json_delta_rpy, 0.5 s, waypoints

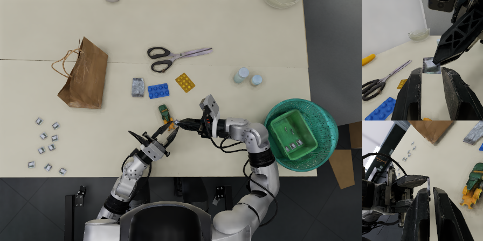R 276 -43 131, 14 93 -35, 62 -36 -70, 3. L 267 -18 124, 74 -67 7, -64 -73 -22, 19. Camera 163 4 855, 17 -6 -98, 0 -100 6

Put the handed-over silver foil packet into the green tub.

{"right": {"position": {"x": 0.0, "y": -25.0, "z": 5.0}, "rotation": {"roll": -2.0, "pitch": -2.5, "yaw": -2.1}, "grip": 0.00}, "left": {"position": {"x": -20.1, "y": 50.0, "z": -10.0}, "rotation": {"roll": -0.4, "pitch": 0.0, "yaw": -0.4}, "grip": 0.42}}
